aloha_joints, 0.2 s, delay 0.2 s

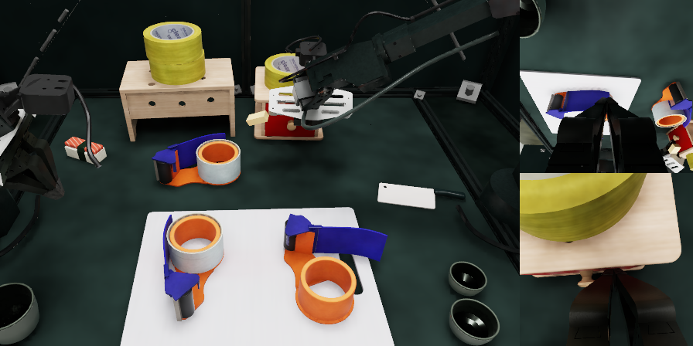R joints -15 14 21 -47 59 106, 217 -110 54, 64 -4 -77, -8 -100 -1, 0. L joints -39 -43 52 21 64 -53, -79 266 141, 6 -44 -90, 99 11 1, 0. Camera -502 23 510, 77 -5 -63, -5 -100 2
[-0.673, -0.749, 0.909, 0.361, 1.111, -0.922, 0.00, -0.265, 0.244, 0.371, -0.815, 1.037, 1.856, 0.00]

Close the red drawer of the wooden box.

[-0.673, -0.749, 0.909, 0.361, 1.111, -0.922, 0.00, -0.194, 0.196, 0.356, -0.771, 1.140, 1.850, 0.00]
